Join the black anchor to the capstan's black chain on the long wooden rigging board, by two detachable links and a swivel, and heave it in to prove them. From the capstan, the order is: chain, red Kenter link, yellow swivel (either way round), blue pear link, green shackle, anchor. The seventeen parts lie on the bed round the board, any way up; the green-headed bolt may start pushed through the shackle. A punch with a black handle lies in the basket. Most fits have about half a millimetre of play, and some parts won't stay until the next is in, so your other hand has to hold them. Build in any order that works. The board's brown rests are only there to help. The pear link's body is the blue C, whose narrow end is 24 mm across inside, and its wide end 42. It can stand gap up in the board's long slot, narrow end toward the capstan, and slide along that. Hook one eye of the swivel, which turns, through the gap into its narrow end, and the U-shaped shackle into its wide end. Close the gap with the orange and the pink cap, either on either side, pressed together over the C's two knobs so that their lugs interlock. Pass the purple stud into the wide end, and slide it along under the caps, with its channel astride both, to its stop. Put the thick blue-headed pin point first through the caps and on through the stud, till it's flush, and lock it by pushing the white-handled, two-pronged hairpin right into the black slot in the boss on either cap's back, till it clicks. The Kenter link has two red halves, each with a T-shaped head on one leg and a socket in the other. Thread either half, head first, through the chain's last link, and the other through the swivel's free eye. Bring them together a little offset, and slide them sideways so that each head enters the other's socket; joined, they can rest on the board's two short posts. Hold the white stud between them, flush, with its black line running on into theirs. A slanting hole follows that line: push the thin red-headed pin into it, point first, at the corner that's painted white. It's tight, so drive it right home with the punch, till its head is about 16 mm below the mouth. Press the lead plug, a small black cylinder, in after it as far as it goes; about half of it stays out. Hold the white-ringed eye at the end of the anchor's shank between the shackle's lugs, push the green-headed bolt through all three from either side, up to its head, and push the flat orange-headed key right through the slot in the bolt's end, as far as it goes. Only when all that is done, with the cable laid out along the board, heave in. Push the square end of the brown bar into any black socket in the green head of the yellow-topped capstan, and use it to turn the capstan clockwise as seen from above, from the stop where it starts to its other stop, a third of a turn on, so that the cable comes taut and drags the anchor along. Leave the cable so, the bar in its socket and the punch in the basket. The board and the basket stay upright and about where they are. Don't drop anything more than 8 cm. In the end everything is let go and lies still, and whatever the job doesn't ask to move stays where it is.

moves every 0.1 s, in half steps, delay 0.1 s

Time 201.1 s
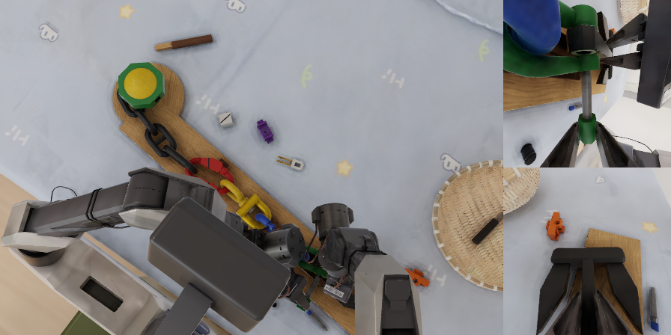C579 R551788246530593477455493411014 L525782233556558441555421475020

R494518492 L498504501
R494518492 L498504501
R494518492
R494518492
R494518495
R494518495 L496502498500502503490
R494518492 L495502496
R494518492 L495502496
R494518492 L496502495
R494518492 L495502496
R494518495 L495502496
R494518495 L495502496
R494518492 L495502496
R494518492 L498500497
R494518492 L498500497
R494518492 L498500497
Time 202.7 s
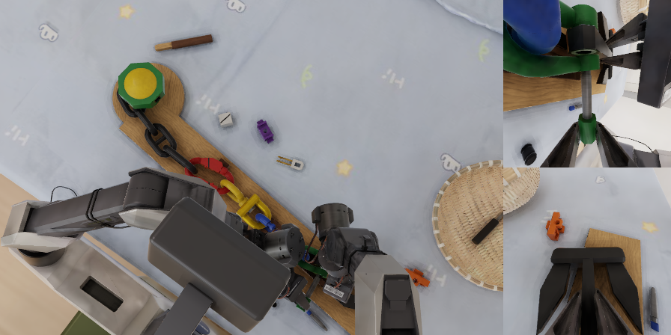C579 R551788246530593477455493411014 L525782233556558441555421474020

R494518495 L498500497
R494518495 L498500497
R494518492
R492518493 L497502500
R491516494 L498502501
R491520494 L500502503
R488522494
R491524491 L502500503
R494526492 L502500503
R497522492 L501502504
R499520491 L502502506
R499518491 L503502508
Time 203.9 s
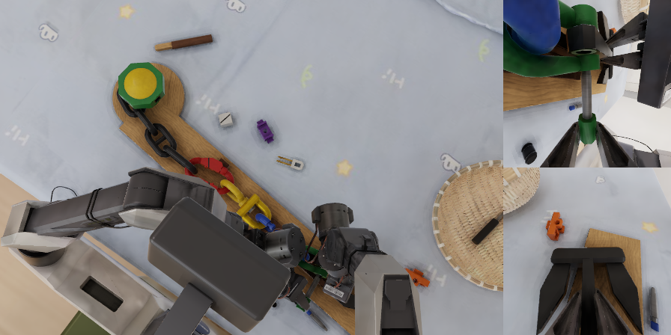C579 R551788246530593477455493411014 L525782233555558440555421474020

R499514491 L505502506
R497512492 L505502506
R494512495 L505502506
R491514494 L506502508
R489516495 L506502508
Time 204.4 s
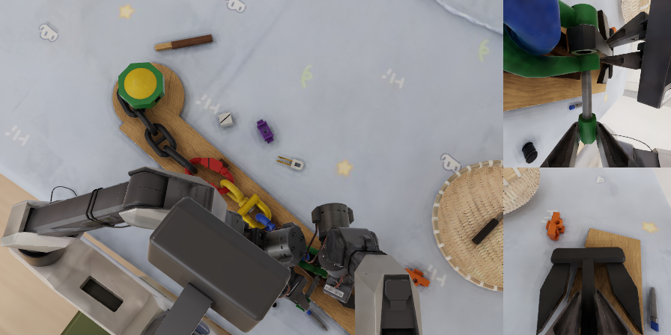C579 R551788246530593477455493411014 L525782233555558440555421474020

R488518494 L507502510
R488522494 L507502510
R492524493 L508502511
R494524492 L507502512
R497522492 L508502514
